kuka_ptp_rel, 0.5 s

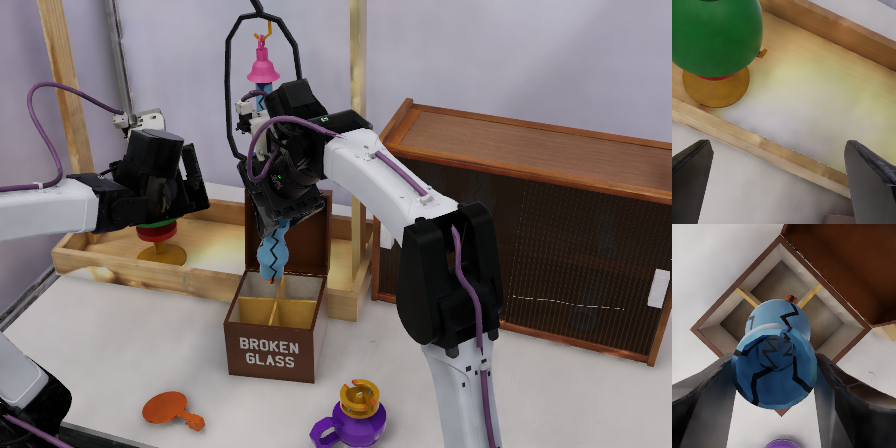R joints 48 111 116 -50 -3 -4, 325 76 258, 41 57 -71, 81 -59 -1, 43. L joints -21 69 50 -6 -40 -28, 370 269 235, 87 36 -34, 43 -88 19, 74. Camera -545 -301 884, 79 26 -55, 31 -95 0

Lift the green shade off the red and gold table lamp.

R: PTP_REL {A1 0.78, A2 3.64, A3 3.30, A4 0.95, A5 1.47, A6 1.98}
R: GRIP(21.5)
L: PTP_REL {A1 7.78, A2 10.77, A3 12.95, A4 -7.55, A5 1.36, A6 -0.06}
L: GRIP(73.6)
